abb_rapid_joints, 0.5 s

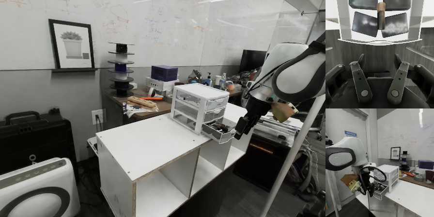R joints -12 9 3 -147 -2 166 -8, 487 -72 50, 17 -2 -99, 1 -100 2, 64. Camera 272 529 359, 71 -60 -38, -62 -78 8
MoveAbsJ [-11.7,8.6,2.5,-147.5,-2.2,166.3,-8.2], vmax, fine, tool0;
g_MoveTo 64.3;

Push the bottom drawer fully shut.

MoveAbsJ [-9.2,18.1,0.8,-137.7,-4.9,172.1,-4.5], vmax, fine, tool0;
g_MoveTo 64.1;
